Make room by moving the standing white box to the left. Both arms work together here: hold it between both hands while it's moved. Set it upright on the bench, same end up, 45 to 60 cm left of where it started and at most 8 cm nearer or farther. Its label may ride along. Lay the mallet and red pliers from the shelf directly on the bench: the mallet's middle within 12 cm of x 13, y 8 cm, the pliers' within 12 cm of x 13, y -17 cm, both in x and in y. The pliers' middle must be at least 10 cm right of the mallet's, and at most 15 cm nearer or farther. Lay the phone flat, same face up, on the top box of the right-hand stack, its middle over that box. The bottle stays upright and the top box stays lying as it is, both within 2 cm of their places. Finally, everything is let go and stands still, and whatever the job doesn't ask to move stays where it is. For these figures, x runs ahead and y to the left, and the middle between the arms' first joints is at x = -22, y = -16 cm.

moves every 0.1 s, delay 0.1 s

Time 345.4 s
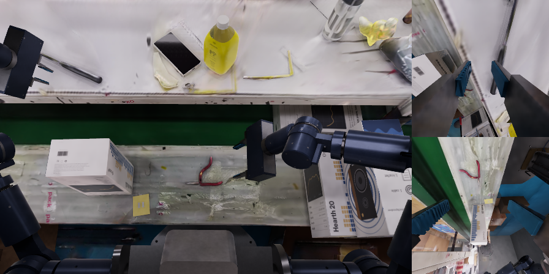C569 R522728314455589499497497400091e613629287 L383685366505595532529468590031e362656294

hold
L501500500e500499500
L502500501500501501500e501497499
L503499503501502502500e502495498
L504498505501503502500e503493498
L505499506501503502500e504490497
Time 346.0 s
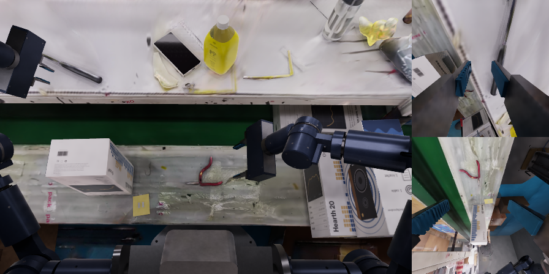C569 R522728314455589499497497400091e613629287 L384685367503595532532469590031e362655293

L506499507501503502500e504489496
L505499508501504502500e505487496
L504500509501503502500e505487495
L502500510501502502500e505487495
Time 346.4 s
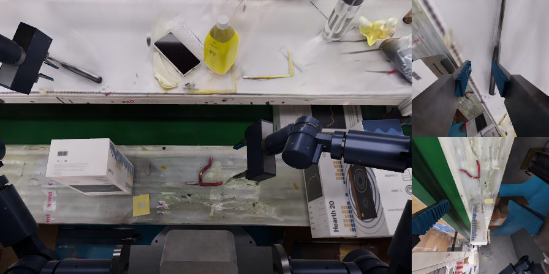C569 R522728314455589499497497400091e613629287 L386685370502594533538469587031e364650292

L499501511502502502500e505487495
L497501512e504488495
L494501513502500500500e505488495
L492501513503499500500e504489495
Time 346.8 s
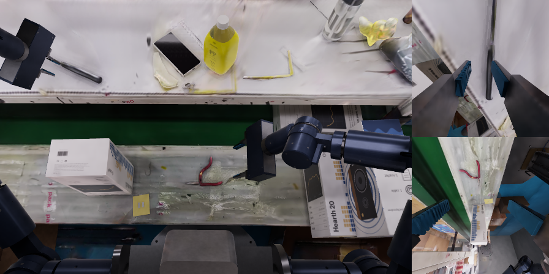C569 R522728314455589499497497400091e613629287 L385686375501594535541468586031e367645290

L489500514503498500500e504490496
L487499514503498499500e505491497
L487499513503497499500e503493497
L486498511503497499500e503494498
